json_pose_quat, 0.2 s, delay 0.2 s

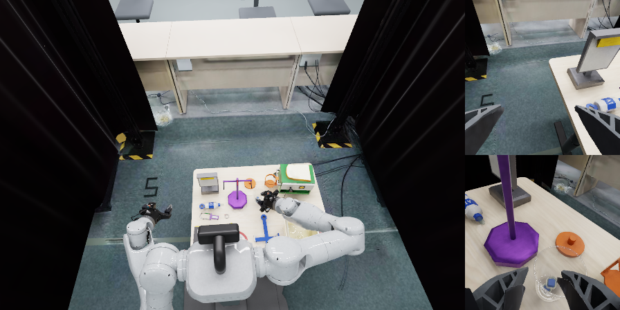R 412 -207 121, 59 49 -64, 70 -70 11, 38. L 353 315 227, 77 -19 -61, -23 -97 1, 79. Camera -155 -43 1414, 56 -1 -83, -5 -100 -2
{"right": {"position": [0.412, -0.207, 0.121], "rotation": [0.116, -0.827, -0.369, -0.408], "gripper": 0.038}, "left": {"position": [0.353, 0.315, 0.227], "rotation": [0.054, 0.891, -0.102, 0.439], "gripper": 0.079}}

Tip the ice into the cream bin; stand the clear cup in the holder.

{"right": {"position": [0.413, -0.203, 0.109], "rotation": [0.114, -0.828, -0.368, -0.407]}}
